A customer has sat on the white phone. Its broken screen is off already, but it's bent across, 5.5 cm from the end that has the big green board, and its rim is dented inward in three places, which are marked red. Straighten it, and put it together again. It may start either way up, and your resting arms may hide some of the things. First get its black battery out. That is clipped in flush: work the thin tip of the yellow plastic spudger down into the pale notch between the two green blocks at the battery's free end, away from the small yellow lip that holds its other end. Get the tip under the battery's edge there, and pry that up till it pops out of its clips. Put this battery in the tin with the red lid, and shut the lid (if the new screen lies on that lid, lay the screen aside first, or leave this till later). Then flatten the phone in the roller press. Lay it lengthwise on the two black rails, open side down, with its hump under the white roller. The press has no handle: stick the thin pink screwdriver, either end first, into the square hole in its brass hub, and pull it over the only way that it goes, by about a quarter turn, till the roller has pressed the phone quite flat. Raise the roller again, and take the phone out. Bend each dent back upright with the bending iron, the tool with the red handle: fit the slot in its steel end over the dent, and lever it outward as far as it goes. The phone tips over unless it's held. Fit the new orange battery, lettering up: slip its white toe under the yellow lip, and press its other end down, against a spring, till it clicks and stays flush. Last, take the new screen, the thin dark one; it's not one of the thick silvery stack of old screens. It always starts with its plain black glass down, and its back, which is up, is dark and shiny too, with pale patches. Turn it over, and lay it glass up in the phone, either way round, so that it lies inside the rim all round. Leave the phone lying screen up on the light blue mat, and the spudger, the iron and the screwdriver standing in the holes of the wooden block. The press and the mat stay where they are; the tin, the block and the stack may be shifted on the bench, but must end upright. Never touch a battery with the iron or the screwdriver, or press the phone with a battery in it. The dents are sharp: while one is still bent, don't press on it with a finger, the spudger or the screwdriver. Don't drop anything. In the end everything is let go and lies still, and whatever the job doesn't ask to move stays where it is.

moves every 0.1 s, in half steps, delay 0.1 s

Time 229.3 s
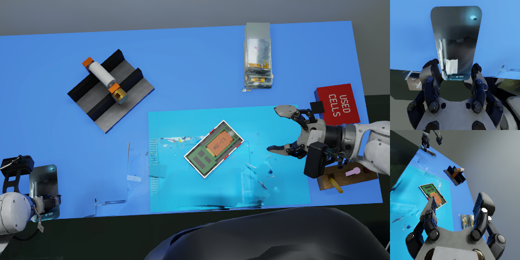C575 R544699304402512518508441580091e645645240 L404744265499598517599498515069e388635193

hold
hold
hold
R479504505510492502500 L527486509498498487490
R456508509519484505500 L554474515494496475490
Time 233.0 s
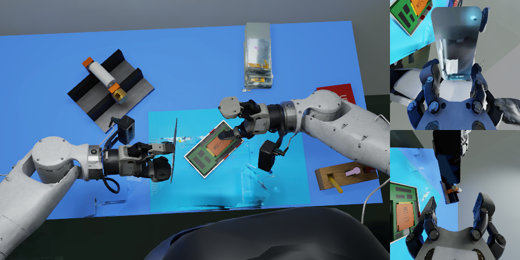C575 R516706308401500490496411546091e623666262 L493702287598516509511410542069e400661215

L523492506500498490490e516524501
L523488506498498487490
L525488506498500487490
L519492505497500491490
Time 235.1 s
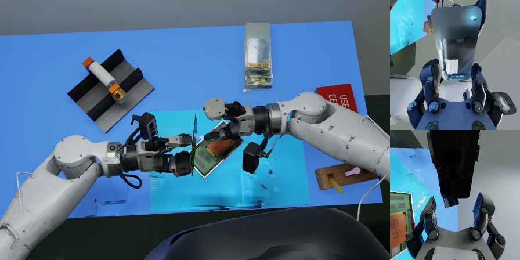C575 R506706307400499490496411546091e619668264 L504698290599500511495411545069e406669218

R484500497
R484500497
R485500495
R485500495
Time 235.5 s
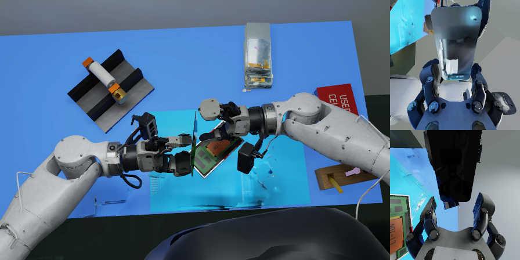C575 R504706307400499490496411546091e618668265 L504698290599500511495411545069e406669218

R490500496500498500460
R496500497500498500460
R498500500500500500460
R498500500500500500460
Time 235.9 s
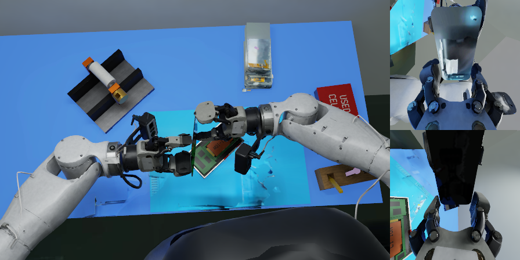C575 R502706306401499490496411546074e617669265 L504698290599500511495411545069e406669218

R500502500500500500460
R500500500500500500460
hold
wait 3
L500500500500500500525
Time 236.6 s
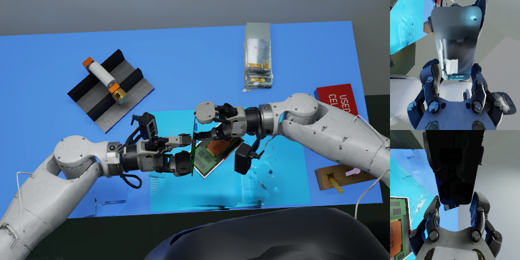C575 R502706306401499490496411546074e617669265 L504698290599500511495411545069e406669218

L500500500500500500525
L500500500500500500520
L500500500500500500505
hold
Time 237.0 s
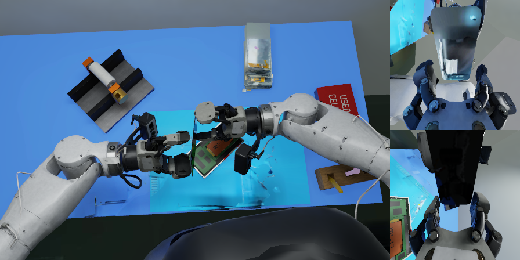C575 R502706306401499490496411546074e617669265 L504698290599500511495411545091e406668218

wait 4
L476500498
L450500494
R510502500496502485490 L436502497
R520506499493504470490 L436502495
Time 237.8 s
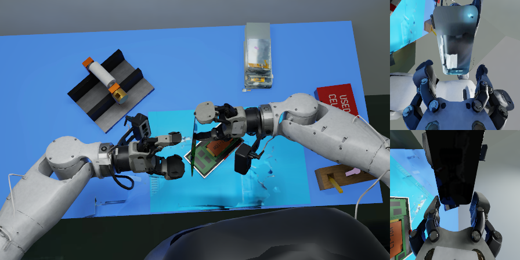C575 R502706306400501490494412547074e618668265 L498697289599500510495411545092e404667217

R529502499494506466490 L460510499513504506460
R527500498494506466490 L483520503526508513460
R527502498492504466490 L495520505532510514461
R526502500494504466490 L495522505532510516479
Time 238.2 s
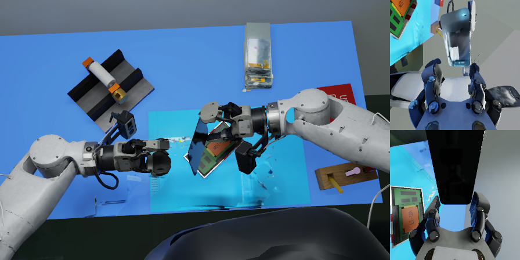C575 R507708306403525494475419553074e625661264 L491700289600504507502406533056e403665216

R526506502494506466490 L493524505532510516491
R526506504494506466490 L493522503532512516500
R527508507496504465490 L495522503530512515500
R527510509496504465490 L495520505530512515500
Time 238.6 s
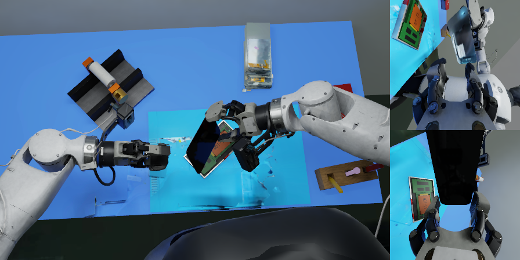C575 R513710307413549495458430558074e628655264 L490705290599515501514402510041e404665219

R527510509496506465490 L495522503532512516500
R527512509496506467490 L493522503532512516500e503502505
R523512508498504467490 L493522503532510516500
R523512510498504465490 L495518505532510514500
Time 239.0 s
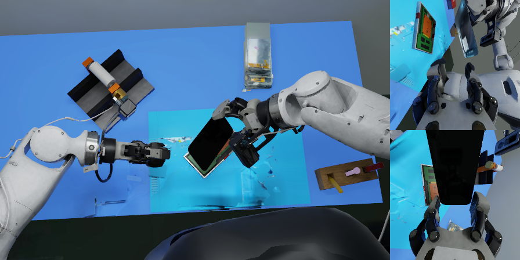C575 R520714309429570497444446563074e627651266 L488709290596527497526405485041e405664221

R519514507496504465490 L495520503530512513500
R517518507498504467490 L495520505530510513500
R513526506498506467490e466472535 L495520505532510514500
R511534504496506465490e458466542 L496520501532512516500
